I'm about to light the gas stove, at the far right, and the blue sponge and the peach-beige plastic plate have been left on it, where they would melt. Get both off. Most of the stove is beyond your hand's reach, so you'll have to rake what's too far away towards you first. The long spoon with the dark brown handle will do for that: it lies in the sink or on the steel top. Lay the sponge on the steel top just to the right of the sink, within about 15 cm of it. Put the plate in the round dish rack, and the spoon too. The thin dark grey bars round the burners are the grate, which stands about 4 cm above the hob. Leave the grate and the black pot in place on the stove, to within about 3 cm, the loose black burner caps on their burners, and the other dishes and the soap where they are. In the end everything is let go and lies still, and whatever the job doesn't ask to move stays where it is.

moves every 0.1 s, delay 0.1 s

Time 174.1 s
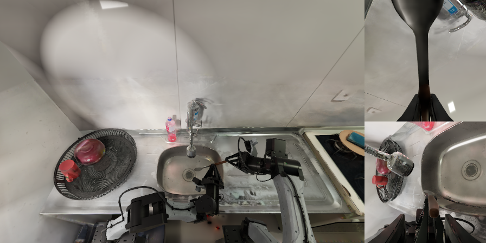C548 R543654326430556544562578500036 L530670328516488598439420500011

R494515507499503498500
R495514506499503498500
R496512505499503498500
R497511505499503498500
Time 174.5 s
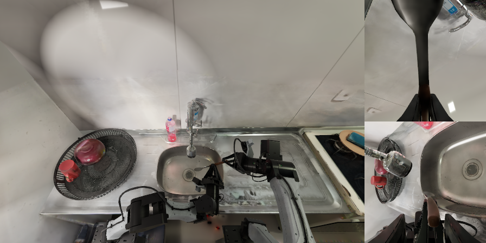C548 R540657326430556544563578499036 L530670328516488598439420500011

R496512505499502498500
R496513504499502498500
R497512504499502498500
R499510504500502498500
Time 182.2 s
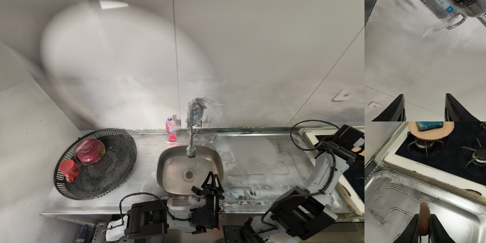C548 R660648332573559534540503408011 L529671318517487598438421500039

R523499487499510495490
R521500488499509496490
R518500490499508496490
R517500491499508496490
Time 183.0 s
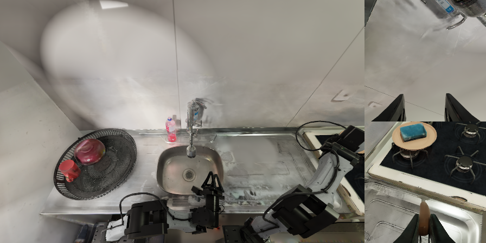C548 R667646328579556526532500405011 L529671318517487598438421500039

R511503494499505498490
R509503496499505498490
R509504496499505499490
R509504496499504499490
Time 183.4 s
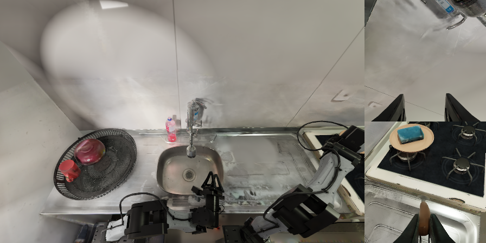C548 R667646327580555525530500405011 L529671318517487598438421500039

R508504497499504499490
R507504497500504499490
R505502497500503499490
R503500498
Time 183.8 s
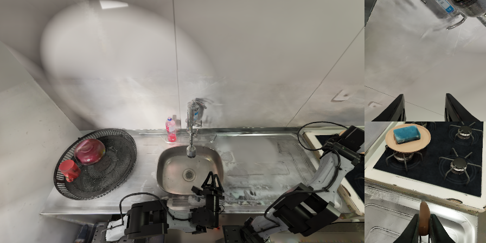C548 R669647327581555523528498404011 L529671318517487598438421500039

hold
hold
R499502500
R499502500
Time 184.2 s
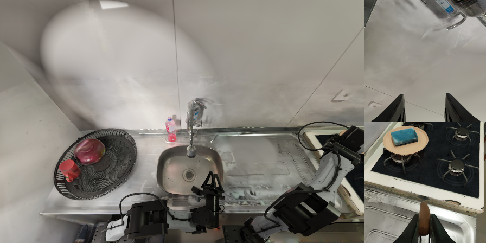C548 R670646326582554522527498404011 L529671318517487598438421500039

R499502500
R499502500
R499502500
R499502501
hold
R499502500
R504502504500499500490
R509502507501498500490
R521502515501496499490
R531498522502494497490
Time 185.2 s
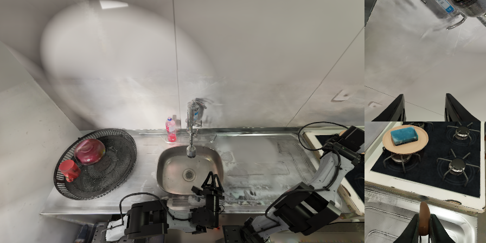C548 R671648327581555521526498404011 L529671318517487598438421500039

R526492520503494496490
R527491522504493495490
R529490523504492494490
R537490528504491493490
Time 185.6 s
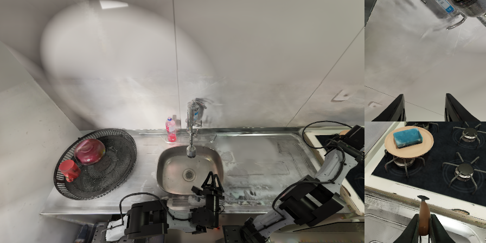C548 R680651332581554525529500404011 L529671318517487598438421500039

R539496528503491493490
R539500528503490493490
R538500527503490493490
R526494521503491494490
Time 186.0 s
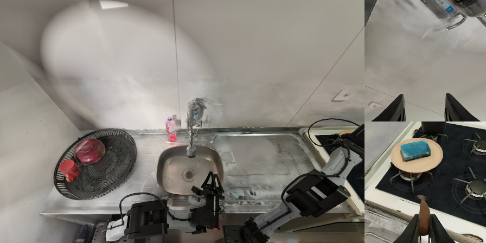C548 R693653340581550531535501406011 L529671318517487598438421500039

R526494520503491493490
R527496520502491492490
R532498522503491491490
R526501518502492493490
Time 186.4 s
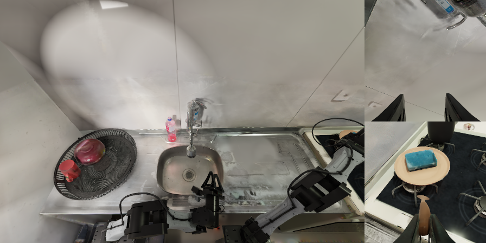C548 R702655344582545536540502408011 L529671318517487598438421500039

R522504515501492494490
R518499513501492494490
R517494513502493493490
R515494512502494493490
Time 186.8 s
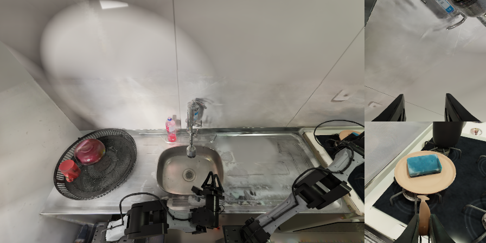C548 R710660348581542540544501410011 L529671318517487598438421500039

R512495511501494495490
R510496510501495495490
R508496508501495496490
R507498507501495496490
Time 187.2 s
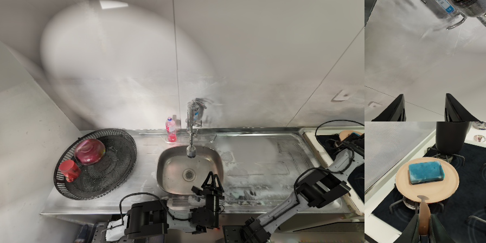C548 R713661350581539543547501412011 L529671318517487598438421500039

R508497507501495496490
R509497507501496496490
R506496507500496496490
R503495506500497497490
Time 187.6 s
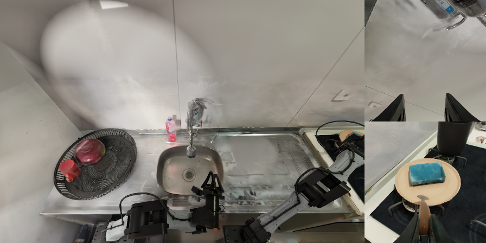C548 R716662350581538545548501412011 L529671318517487598438421500039

R501494505500497497490
R501493505501497497490
R501493505501497497490
R501494505500497497490
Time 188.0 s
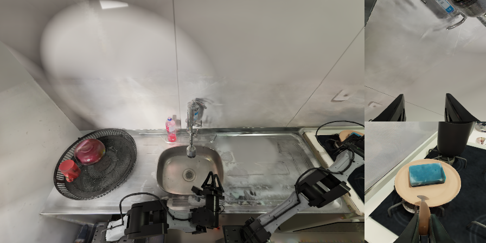C548 R716662351581538545548500413011 L529671318517487598438421500039

R501495504500497498490
R501497502
R500499501
hold
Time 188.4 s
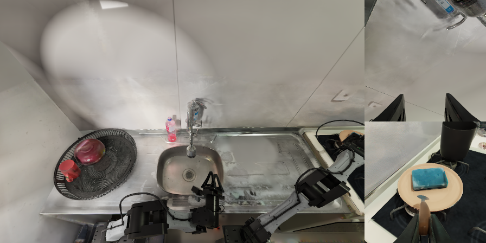C548 R716660352581536547551499414011 L529671318517487598438421500039

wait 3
R502504500
R503507501
R505513502
R506517503
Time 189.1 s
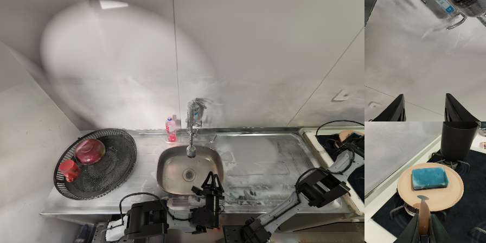C548 R717662352580536547551499414011 L529671318517487598438421500039

R503515502499501501490
R499514502499501503490
R494507500498500504490
R489503500497500505490
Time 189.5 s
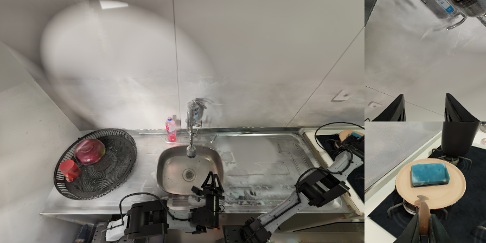C548 R718666353580537547551499414011 L529671318517487598438421500039

R485501500496500506490
R482497500496500507490
R481492499497499506490
R478491498496499507490
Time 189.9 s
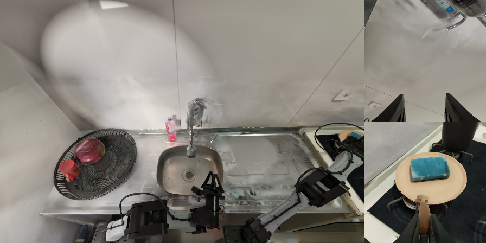C548 R717667352579540547551499414011 L529671318517487598438421500039

R478491499496499507490
R477490498496499507490
R476491499496499507490
R475492500496499507490
